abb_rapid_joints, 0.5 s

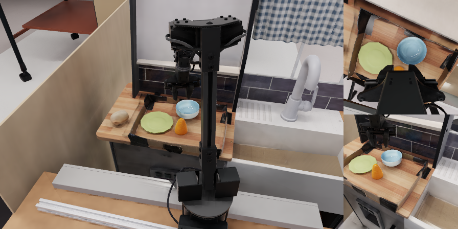R joints 16 13 17 5 55 -7, 319 98 94, 8 5 -100, 35 -94 -2, 29. Camera -300 9 544, 75 14 -64, 19 -98 0
MoveAbsJ [16.0,13.2,17.4,5.0,54.7,-7.1], vmax, fine, tool0;
g_MoveTo 28.6;

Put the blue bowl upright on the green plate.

MoveAbsJ [18.4,20.2,11.2,1.9,56.1,-4.3], vmax, fine, tool0;
g_MoveTo 27.6;
